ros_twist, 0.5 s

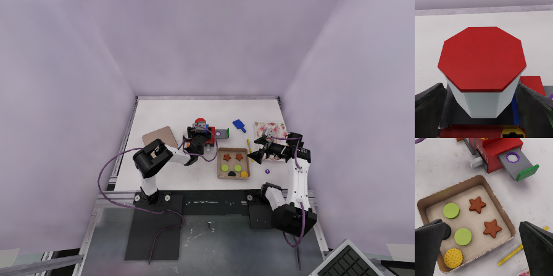R 206 -222 223, 47 81 -34, 86 -50 0, 82. L 384 51 136, 100 -2 -6, -2 -100 -2, 83. Camera -164 14 945, 51 -1 -86, 0 -100 1

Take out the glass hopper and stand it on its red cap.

right_twist: {linear: {x: 0.000, y: 0.000, z: 0.000}, angular: {x: 0.00, y: 0.00, z: 0.00}}
right_gripper: {position: 0.083}
left_twist: {linear: {x: 0.012, y: 0.001, z: -0.005}, angular: {x: 0.00, y: 0.01, z: 0.01}}
left_gripper: {position: 0.083}
